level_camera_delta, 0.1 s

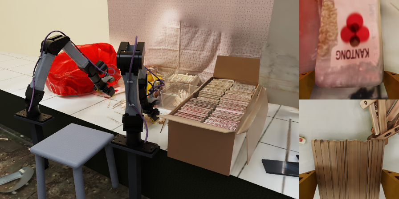R -11 586 1157, 22 97 14, 78 -8 -62, 85. L -277 601 1556, 35 83 43, 78 0 -63, 93. Camera 614, 0 38 92, 100 0 0

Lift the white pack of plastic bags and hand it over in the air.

R502417504507494500459 L500500500500500500500
